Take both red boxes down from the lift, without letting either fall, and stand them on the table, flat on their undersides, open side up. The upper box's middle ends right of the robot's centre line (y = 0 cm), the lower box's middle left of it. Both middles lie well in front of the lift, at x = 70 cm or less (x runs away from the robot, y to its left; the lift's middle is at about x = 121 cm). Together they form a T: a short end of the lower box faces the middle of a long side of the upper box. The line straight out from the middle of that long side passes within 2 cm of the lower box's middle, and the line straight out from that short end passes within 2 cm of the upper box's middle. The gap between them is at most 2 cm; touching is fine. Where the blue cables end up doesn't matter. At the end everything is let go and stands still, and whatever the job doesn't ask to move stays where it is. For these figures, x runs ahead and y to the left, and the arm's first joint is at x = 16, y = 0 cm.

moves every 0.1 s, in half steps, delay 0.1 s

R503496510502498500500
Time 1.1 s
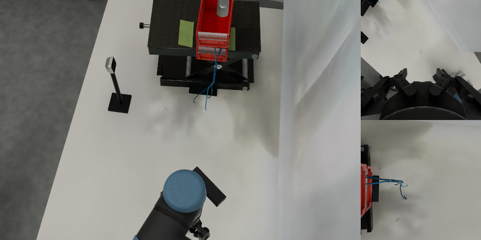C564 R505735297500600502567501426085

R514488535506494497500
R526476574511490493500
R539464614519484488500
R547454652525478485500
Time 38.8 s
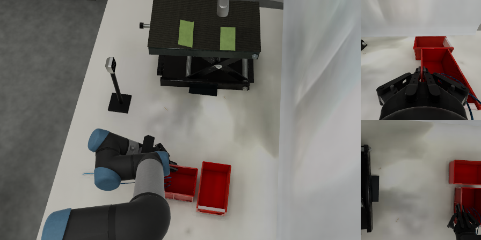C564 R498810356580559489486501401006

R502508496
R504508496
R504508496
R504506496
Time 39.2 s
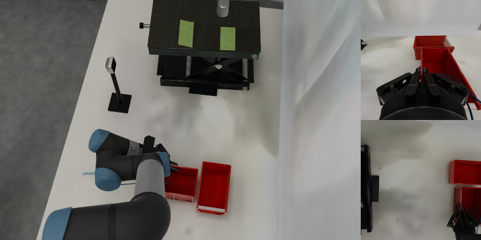C564 R498811356580559489486501401006

R502508496
R502506496
R502504496
R502502496
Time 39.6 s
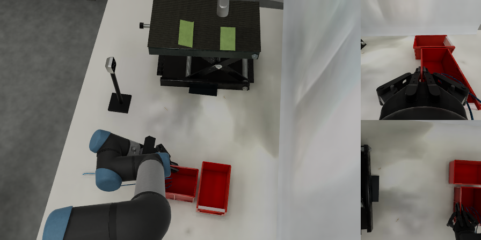C564 R499812356580559489486501401006

R500502496
hold
R500500498500500500521
R500500498500500500521
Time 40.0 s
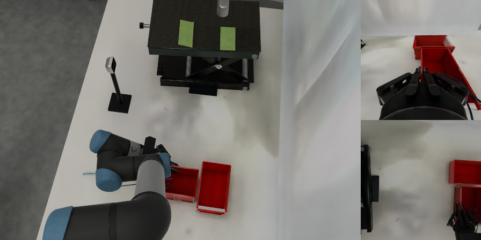C564 R499812356580559489486501401007

R500500498500500500521
R498498498500500500510
hold
hold
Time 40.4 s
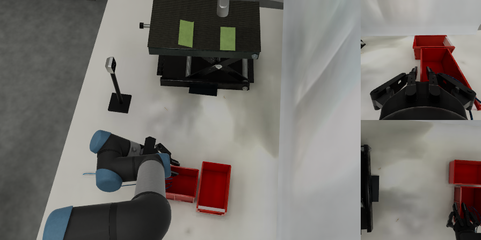C564 R499812355580558489486501401027

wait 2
R490484503501500506500
R469450509502502522500
R439402517505502542500
R415366517506500556500
R415360513508498555500
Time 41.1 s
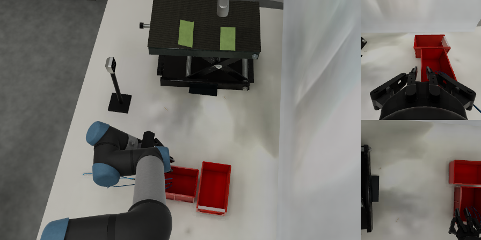C564 R492802357570571489485500401028

R436392507506498540500
R470444503504500520500
R492482503
R500496502
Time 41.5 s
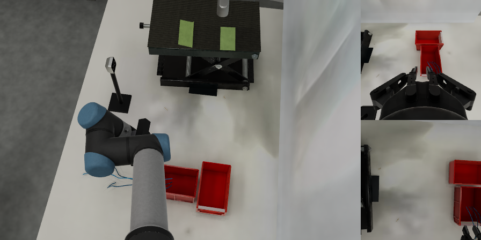C564 R482785358553585492486499401028

R500496502
hold
hold
hold
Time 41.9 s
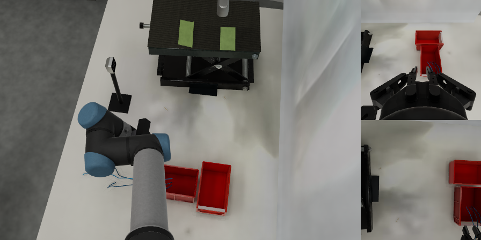C564 R482785358553585492486499401028

hold
hold
hold
hold
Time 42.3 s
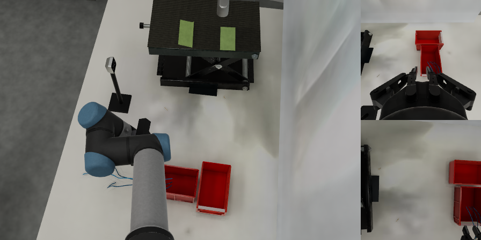C564 R482785358553585492486500401028

hold
hold
hold
hold
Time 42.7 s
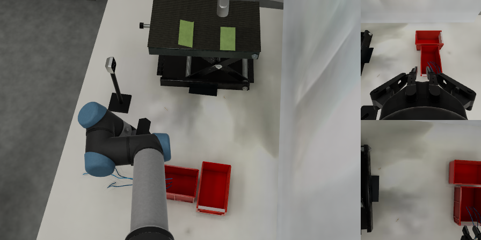C564 R482785358553585492486500401028

done
